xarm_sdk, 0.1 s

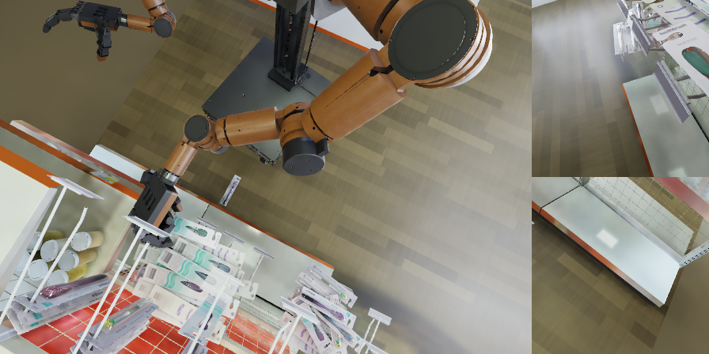R 483 -551 721, 70 13 -71, -14 99 5, 150, tips -94 -46 167, -185 -207 114, -161 -231 111, -37 -90 44, -19 -109 35. L 762 211 827, -7 46 -89, 82 53 20, 74, tips -94 70 153, -119 145 154, -96 165 152, -37 90 43, -18 109 35. Base. Head 24 29. Camera 590 439 1605, -14 -11 -98, -61 79 0
right.set_servo_cartesian([482.6, -551.3, 720.6, 175.8, 45.0, -174.9])
right.set_gripper_position(850)
right.move_thumb(-94.1, -45.9, 167.0)
right.move_index(-184.6, -207.2, 114.4)
right.move_middle(-161.0, -231.4, 110.9)
right.move_ring(-37.1, -90.5, 43.5)
right.move_little(-18.8, -108.9, 35.0)
left.set_servo_cartesian([762.2, 211.3, 826.7, 167.0, -24.5, 128.1])
left.set_gripper_position(416)
left.move_thumb(-94.5, 69.7, 152.7)
left.move_index(-118.8, 144.8, 154.3)
left.move_middle(-95.7, 165.4, 152.3)
left.move_ring(-36.6, 90.4, 43.1)
left.move_little(-18.3, 109.0, 35.4)
base.move(0.0, 0.0, 0.0)
head.move(24.2, 28.6)

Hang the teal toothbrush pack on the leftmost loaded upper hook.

right.set_servo_cartesian([482.6, -551.4, 720.6, 175.8, 44.9, -175.1])
right.move_thumb(-94.0, -45.6, 167.1)
right.move_index(-184.3, -207.0, 114.8)
right.move_middle(-160.8, -231.2, 111.1)
right.move_ring(-37.2, -90.5, 43.4)
right.move_little(-19.1, -109.1, 34.4)
left.set_servo_cartesian([762.3, 211.8, 825.4, 167.0, -24.6, 128.1])
left.set_gripper_position(361)
left.move_thumb(-94.2, 71.0, 151.6)
left.move_index(-113.4, 138.2, 154.3)
left.move_middle(-90.2, 158.4, 152.4)
left.move_ring(-36.7, 90.6, 43.0)
left.move_little(-18.4, 109.2, 35.4)
